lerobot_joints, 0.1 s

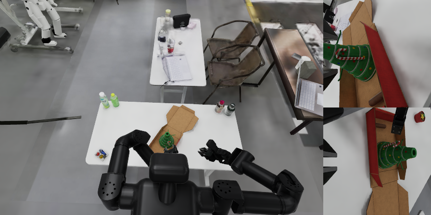R joints -63 -91 99 -128 -56 15 11, 343 -245 157, 41 58 -71, 82 -58 0, 15. L joints -79 1 -139 -113 -72 77 -93, 365 -33 145, 74 4 -67, -31 91 -28, 46. Camera -103 28 1376, 55 1 -84, 3 -100 1
{"right_j1.pos": -62.8, "right_j2.pos": -90.9, "right_j3.pos": 98.7, "right_j4.pos": -127.6, "right_j5.pos": -56.3, "right_j6.pos": 15.1, "right_j7.pos": 11.2, "right_grip.pos": 14, "left_j1.pos": -79.4, "left_j2.pos": 0.9, "left_j3.pos": -139.1, "left_j4.pos": -113.2, "left_j5.pos": -72.1, "left_j6.pos": 77.1, "left_j7.pos": -92.5, "left_grip.pos": 43}

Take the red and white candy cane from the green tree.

{"right_j1.pos": -62.8, "right_j2.pos": -90.9, "right_j3.pos": 98.7, "right_j4.pos": -127.6, "right_j5.pos": -56.3, "right_j6.pos": 15.1, "right_j7.pos": 11.2, "right_grip.pos": 15, "left_j1.pos": -78.3, "left_j2.pos": 1.5, "left_j3.pos": -138.3, "left_j4.pos": -112.6, "left_j5.pos": -73.1, "left_j6.pos": 76.6, "left_j7.pos": -93.3, "left_grip.pos": 44}
